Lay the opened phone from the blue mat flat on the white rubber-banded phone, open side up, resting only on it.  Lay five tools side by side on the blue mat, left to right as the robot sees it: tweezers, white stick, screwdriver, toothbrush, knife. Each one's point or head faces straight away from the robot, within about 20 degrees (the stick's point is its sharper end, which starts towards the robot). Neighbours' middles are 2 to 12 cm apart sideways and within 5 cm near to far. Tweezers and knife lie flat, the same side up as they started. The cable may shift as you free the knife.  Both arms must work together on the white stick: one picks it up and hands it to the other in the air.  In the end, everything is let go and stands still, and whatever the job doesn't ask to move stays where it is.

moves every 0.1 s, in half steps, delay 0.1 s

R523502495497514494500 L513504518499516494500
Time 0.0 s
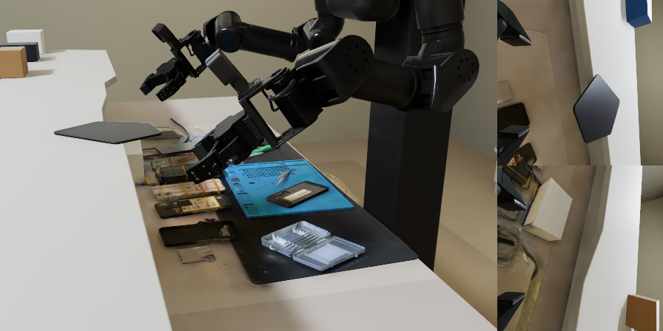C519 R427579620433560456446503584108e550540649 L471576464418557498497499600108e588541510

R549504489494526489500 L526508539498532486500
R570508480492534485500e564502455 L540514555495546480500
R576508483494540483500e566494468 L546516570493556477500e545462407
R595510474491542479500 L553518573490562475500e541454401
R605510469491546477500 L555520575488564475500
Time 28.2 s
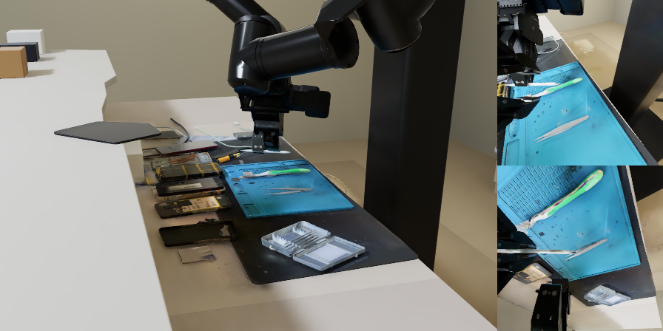C519 R505597563485574435483433427005e473488626 L515589553515575565483567427035e553513469

L510532531500498498492
L510530529500498498494
L509526523
L504518516
L504512512
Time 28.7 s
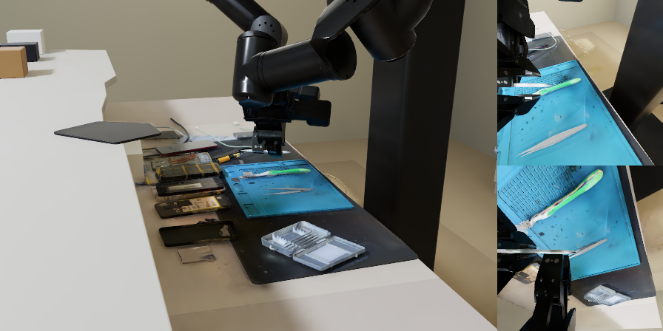C519 R505597563485574435483433427005e473488626 L516596560515575565486566427027e552517473

L501508506
L500504502
L500502500500498500473
L500502502502500500473
L502500500502500500484
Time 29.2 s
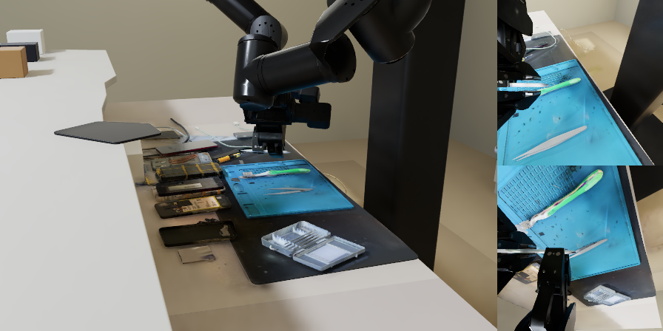C519 R505597563485575435483433427005e473488626 L516597561515574565486567427011e552518474

hold
hold
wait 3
R498500500500500500525
R498500502500500500525
R500500502500500500520
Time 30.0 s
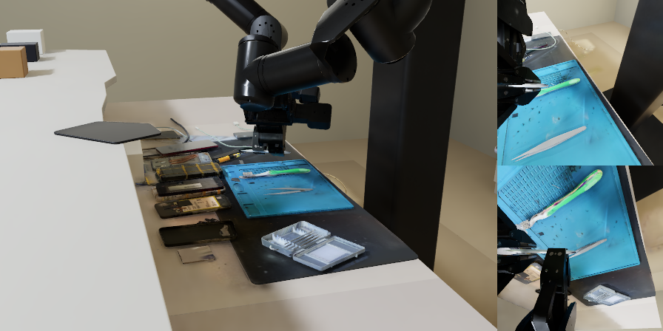C519 R505597563485574435483433427016e473488627 L517597561515574565486567427005e552518474

R500500502500500500506e500504512
R500488516500502500500e498498527
R502474530502506498500
R496472543506520497500
R485476551510532497500
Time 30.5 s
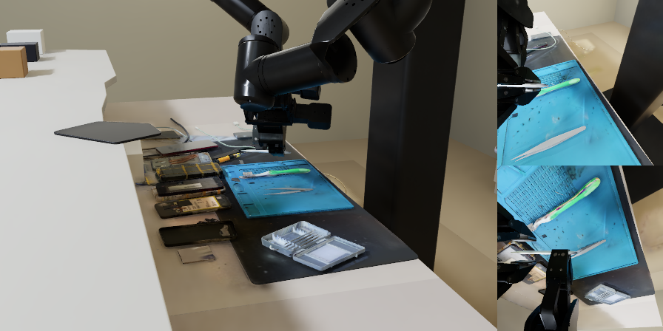C519 R505594567483575437480434427029e473488632 L517597561515574565486567427005e552518474

R481490549513546492500 L502502500494496501496
R470502547515556490500 L506506499488492502496
R470510545514560488500 L516510496474484504496
R470510545514562486500 L523516493462476505496
R468512545512564482500 L534518495456472502496
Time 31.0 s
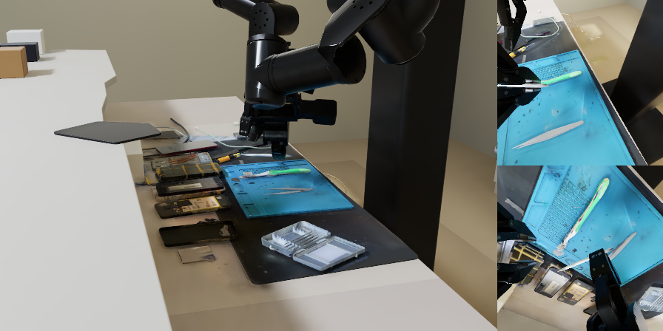C519 R497594581465585461444447436029e478496648 L518600559507584554492554416005e556519474

R464512545512564482500 L540520496452468501496
R463512550510564482505 L544520500451468497496
R464512547507564481505 L547522501452468493496
R465514549505566479505 L535530505463474493496
R462512546503566479500 L531538506471480494496
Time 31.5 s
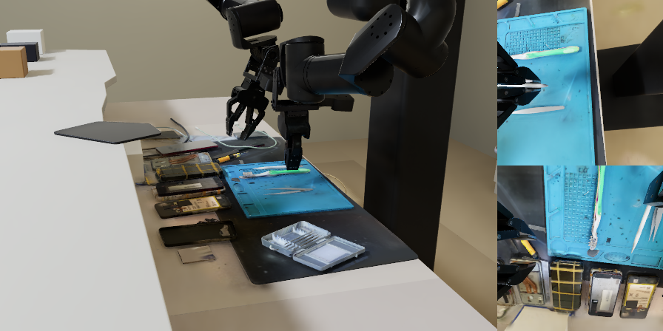C519 R488597595468594492408467479034e490510661 L525606556498600508521509403005e566527479

R468512545501566480500 L520544501483488494496
R473510538499564480500e521510517 L515542506493496497496
R482510529497564478500e508498515 L504532499
R479504521495564480500 L505522503
R488504512493562481500 L502512502
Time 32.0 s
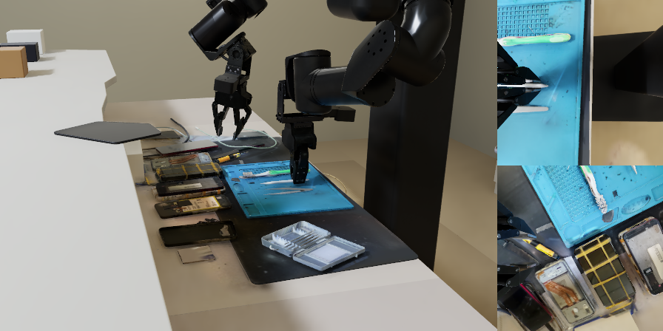C519 R484599602485599503406485529035e497514666 L528614555499600500526500404005e567531485

R495504509493562481500 L504504501
R497504507492552485500e509492523 L502502502500500498514
R497504508492540489500e509490523 L502500502500500498514
R499502508497520494500 L502500502500500500511
R499502506500506500500
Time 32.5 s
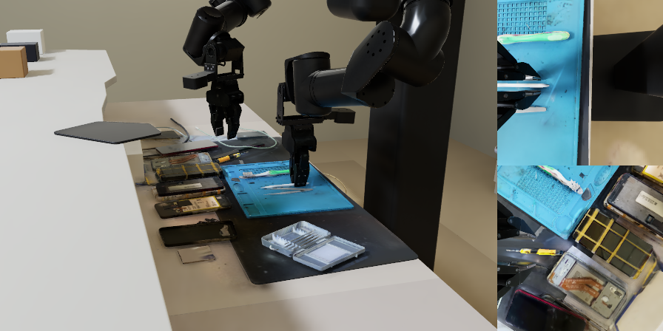C519 R483599602500600500426500567035e500513671 L528615555500600500527500404016e567532485

hold
R496502503
R496500503
hold
hold
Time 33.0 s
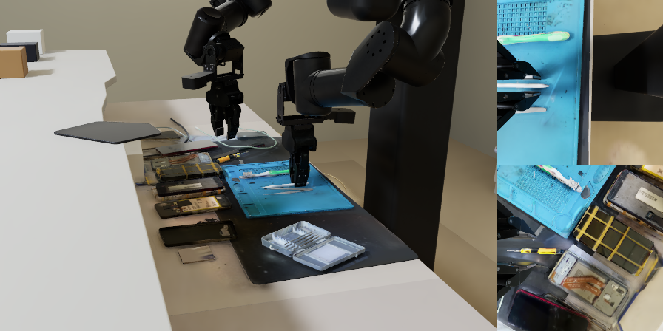C519 R483600603500600500427500569035e500514671 L528615556500600500527500404018e567531485

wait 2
R500518500 L500478498
R500536500 L499458496
R504552501502500498494 L493446477502498502506
R506560501502500498494 L488444459504496501506
R506554501502500498494 L487456435505492503514
R508546501 L485466423505492505511
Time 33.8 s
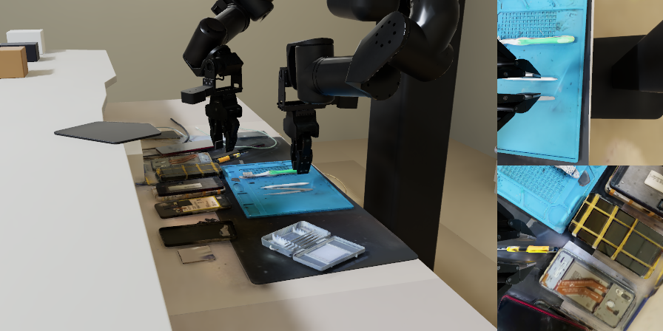C519 R482611603500600500427500569030e501516668 L528604549500600503529503404026e570525477

R506532499 L488474413505490503517
R506522499 L486474413507490505512
R504510499 L485474409507490505518
R504504499 L485474409505490503512
R502502500500500500471 L485474409505490503518
